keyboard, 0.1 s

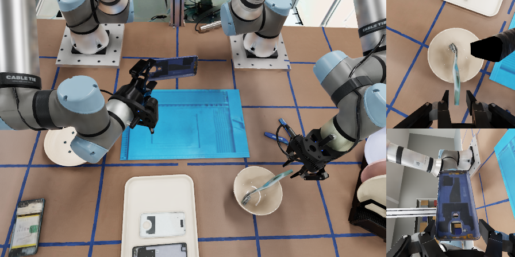R -80 579 506, 41 15 90, -3 99 -15, 76. L 330 675 241, -22 97 -11, -45 0 90, 33. Camera 814, 6 88 48, 100 -7 0

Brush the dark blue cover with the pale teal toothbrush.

R> d4 f3 s16 k10 q3 l6 x40
